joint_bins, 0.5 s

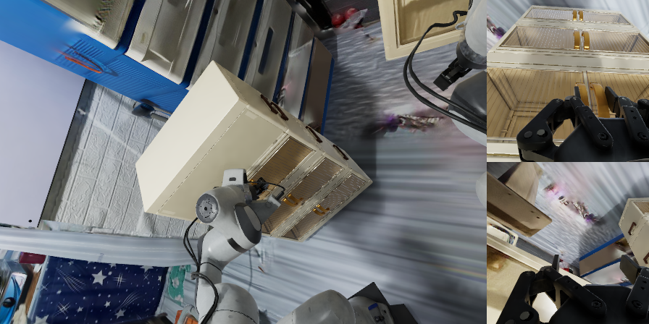R joints -7 -88 -9 -167 -5 107 -10, 245 -356 687, 47 2 -88, 0 100 2, 88. L joints 1 -39 -9 -160 -2 147 -12, 431 260 612, 45 4 -89, -8 100 0, 42. Camera -139 -144 1373, 64 36 -67, -35 -64 -68

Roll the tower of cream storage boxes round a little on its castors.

128 128 128 128 128 128 128 255 146 135 109 136 134 126 94 4
